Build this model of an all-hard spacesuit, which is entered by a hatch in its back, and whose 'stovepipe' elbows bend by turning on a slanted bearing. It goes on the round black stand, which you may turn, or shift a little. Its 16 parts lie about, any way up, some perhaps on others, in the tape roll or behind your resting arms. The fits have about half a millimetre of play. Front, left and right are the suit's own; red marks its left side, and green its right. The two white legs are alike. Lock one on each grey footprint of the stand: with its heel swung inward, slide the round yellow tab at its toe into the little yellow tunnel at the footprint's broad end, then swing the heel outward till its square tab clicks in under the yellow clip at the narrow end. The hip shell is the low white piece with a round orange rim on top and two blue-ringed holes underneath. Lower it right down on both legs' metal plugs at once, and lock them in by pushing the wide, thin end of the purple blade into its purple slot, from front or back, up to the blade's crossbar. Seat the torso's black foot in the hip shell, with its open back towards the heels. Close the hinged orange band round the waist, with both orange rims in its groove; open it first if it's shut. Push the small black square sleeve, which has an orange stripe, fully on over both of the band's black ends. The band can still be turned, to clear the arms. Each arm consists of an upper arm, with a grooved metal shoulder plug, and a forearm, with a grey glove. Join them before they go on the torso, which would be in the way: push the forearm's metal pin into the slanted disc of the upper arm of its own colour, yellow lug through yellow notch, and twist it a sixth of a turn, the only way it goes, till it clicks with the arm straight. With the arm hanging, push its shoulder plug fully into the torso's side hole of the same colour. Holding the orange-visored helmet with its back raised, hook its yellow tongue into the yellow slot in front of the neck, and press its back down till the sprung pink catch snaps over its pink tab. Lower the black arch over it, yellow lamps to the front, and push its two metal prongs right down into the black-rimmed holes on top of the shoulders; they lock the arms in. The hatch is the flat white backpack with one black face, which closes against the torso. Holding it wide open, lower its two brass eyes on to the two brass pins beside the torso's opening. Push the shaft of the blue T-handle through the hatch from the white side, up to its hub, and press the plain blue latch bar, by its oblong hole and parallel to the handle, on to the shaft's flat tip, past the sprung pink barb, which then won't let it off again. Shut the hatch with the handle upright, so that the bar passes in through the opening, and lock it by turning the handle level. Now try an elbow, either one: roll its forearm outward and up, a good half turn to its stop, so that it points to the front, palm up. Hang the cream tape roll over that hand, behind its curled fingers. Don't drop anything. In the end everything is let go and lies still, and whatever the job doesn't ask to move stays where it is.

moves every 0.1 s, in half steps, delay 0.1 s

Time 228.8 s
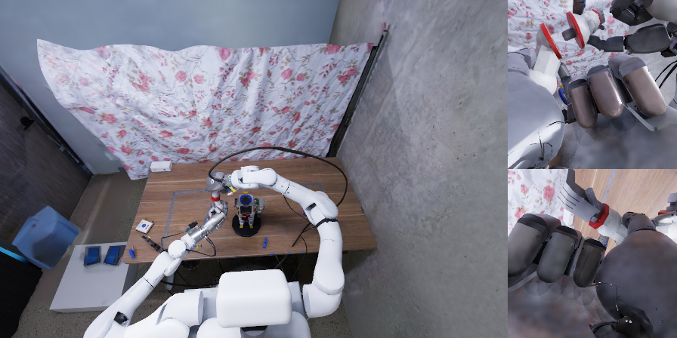C550 R455723407499588547593518468025e570701362 L453740398482485597592463512027e378728262

R500514502
R498514502
R498514500
R498514498
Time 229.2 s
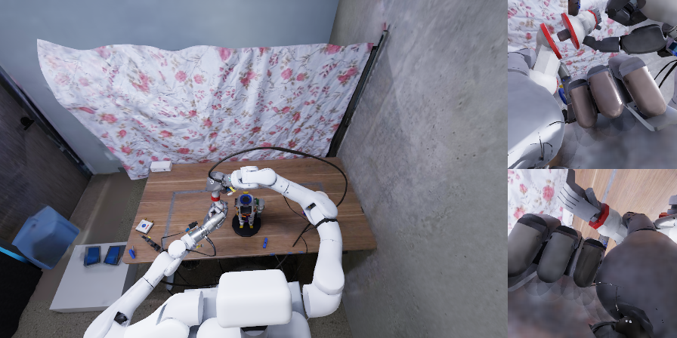C550 R455725407499588548593517469025e570701362 L453740398482485597592463512027e378728262

R500514498
R500512498
R500510498
R500510498
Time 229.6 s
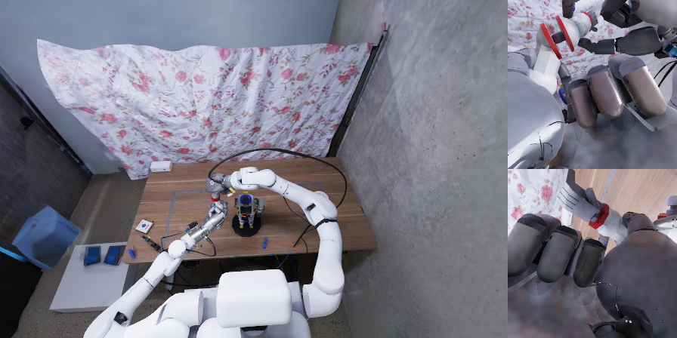C550 R455727407499588547593517469025e569702362 L453740398482485597592463512027e378728262

R498514498
R500500500
R500500500
hold
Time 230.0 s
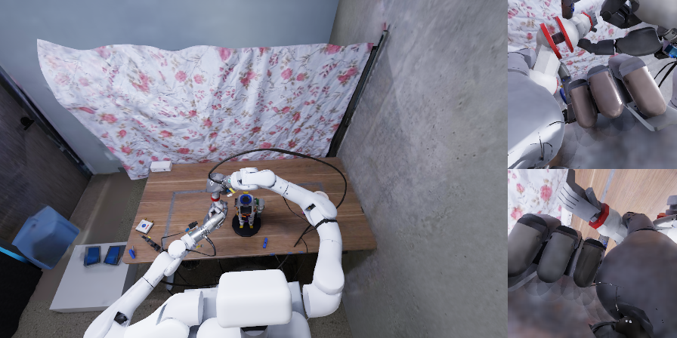C550 R454727407499588547593517469025e569702362 L453740398481485597592463512027e378728262

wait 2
R502496500
R502492500
R502488500
R502486502
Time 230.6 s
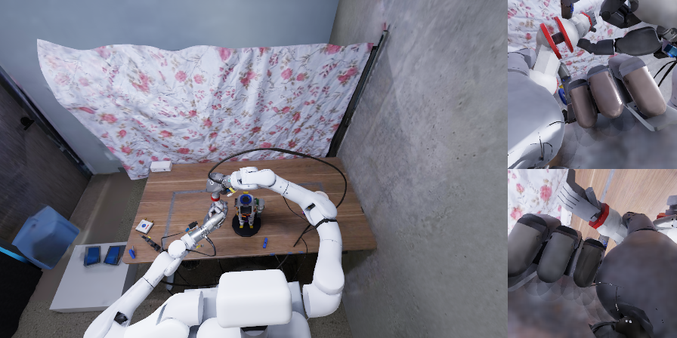C550 R455726407500588547593517469025e569702362 L453739398482484597592463511027e378728262

R500488502
R500494500 L498504500
L498504500
L498504500
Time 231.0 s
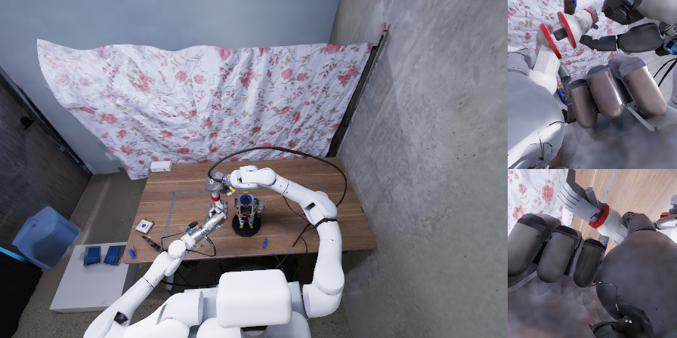C550 R455725407500588547593517469025e569701362 L453740398482485597592463512027e378728262

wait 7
R502502496
R504504494
R504504496
R504504500
